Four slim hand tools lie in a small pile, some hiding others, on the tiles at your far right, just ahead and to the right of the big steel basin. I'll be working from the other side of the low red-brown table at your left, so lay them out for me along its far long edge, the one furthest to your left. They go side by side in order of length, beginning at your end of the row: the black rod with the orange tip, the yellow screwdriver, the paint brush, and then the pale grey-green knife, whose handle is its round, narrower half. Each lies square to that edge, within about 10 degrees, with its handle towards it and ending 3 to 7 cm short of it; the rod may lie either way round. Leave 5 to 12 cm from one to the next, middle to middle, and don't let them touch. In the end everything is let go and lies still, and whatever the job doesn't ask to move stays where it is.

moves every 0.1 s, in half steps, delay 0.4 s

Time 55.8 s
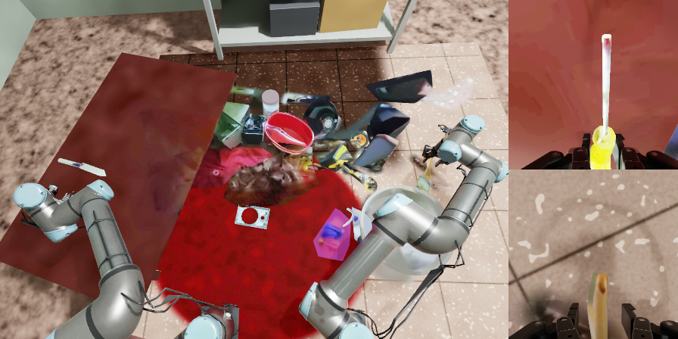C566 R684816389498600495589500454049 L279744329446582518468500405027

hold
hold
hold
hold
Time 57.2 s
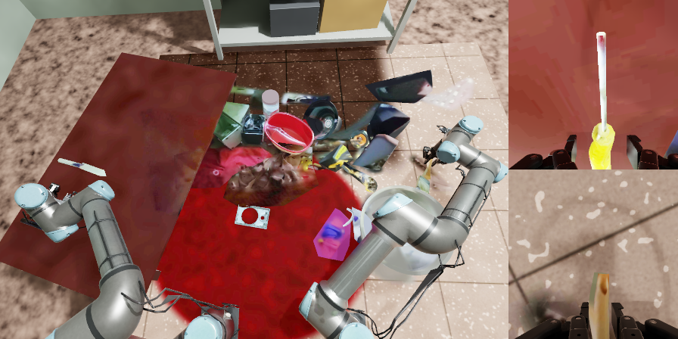C566 R683817389498600495589500455027 L279744329446582519467500406059

R492358503 L550378492
R478330502 L573358490
R447314494 L614364493500508500500
R423306486 L648376497500516500500
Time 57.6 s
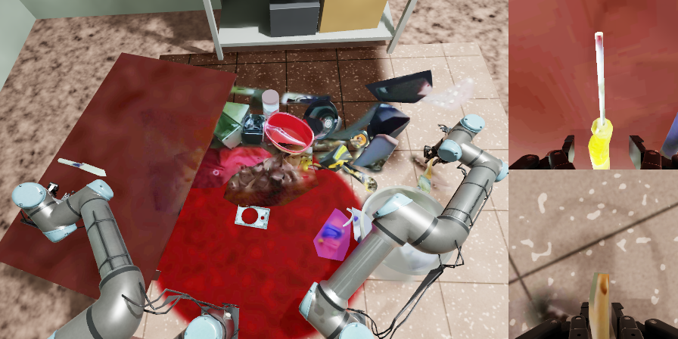C566 R683814389497600495589500455027 L280741329446582519467500406062

R396306480502502500490 L679406502500532502500
R380310473502504500490 L699436505500548500500
R361322468502508500490 L713458508500562500500
R349332465504512498490 L719472511500574500500
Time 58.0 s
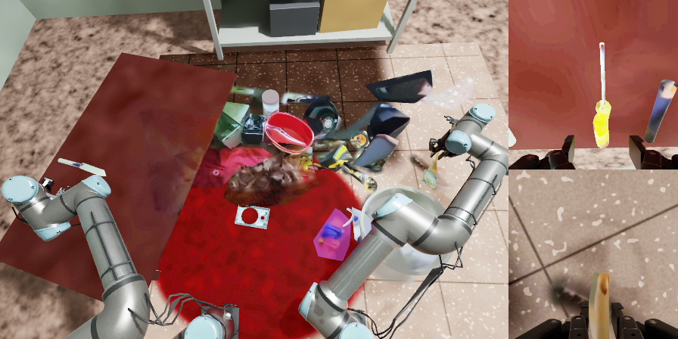C566 R681796389498600495589500455027 L288725328446582519466500406062

R333348463504516498490 L723478511502580500500
R321362461504520498490 L726482513502584502500
R310380460504520498490 L726484513502586502500
R302394459504522498490 L728484513502588502500
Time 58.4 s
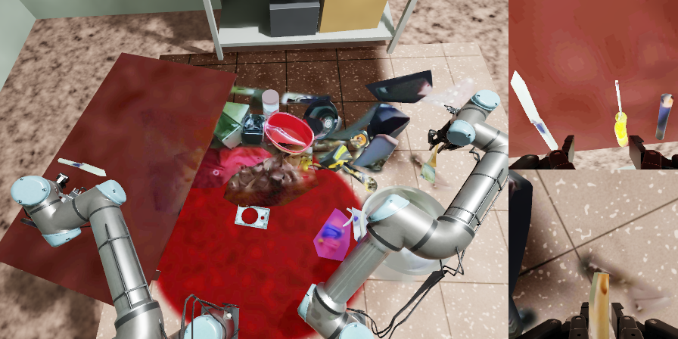C566 R667774387498600495588500453027 L311716329450582528451500413062

R296410455504522498490 L727486511500588502500
R292422456506522498490 L727486511500588500500
R288436454506522498490 L727486511500588500500
R286444454506522496490 L727486509500588500500
